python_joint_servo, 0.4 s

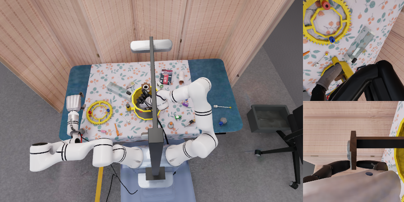R joints 121 -56 12 -108 84 35 87, 412 49 303, 98 19 1, 1 1 -100, 10, tips -6 101 112, -21 110 145, -26 82 95, -39 82 75, -57 86 66. L joints 0 -52 -27 -110 76 68 20, 381 440 260, 50 -42 -75, 85 11 51, 44, tips 18 90 121, 37 133 141, 39 81 90, 54 82 79, 65 87 60. Camera -183 14 1245, 48 -2 -88, -6 -100 -2
right.servo_j([2.118, -0.981, 0.207, -1.893, 1.459, 0.612, 1.527])
right.gripper.move(0.010)
right.move_thumb(-0.006, 0.101, 0.112)
right.move_index(-0.021, 0.110, 0.145)
right.move_middle(-0.026, 0.082, 0.095)
right.move_ring(-0.039, 0.082, 0.075)
right.move_little(-0.057, 0.086, 0.066)
left.servo_j([-0.004, -0.910, -0.472, -1.911, 1.328, 1.180, 0.348])
left.gripper.move(0.044)
left.move_thumb(0.018, 0.090, 0.121)
left.move_index(0.037, 0.133, 0.141)
left.move_middle(0.039, 0.081, 0.090)
left.move_ring(0.054, 0.082, 0.079)
left.move_little(0.065, 0.087, 0.060)

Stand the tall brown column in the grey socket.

right.servo_j([2.107, -1.025, 0.193, -1.901, 1.370, 0.605, 1.606])
right.gripper.move(0.000)
right.move_index(-0.021, 0.110, 0.144)
left.gripper.move(0.050)
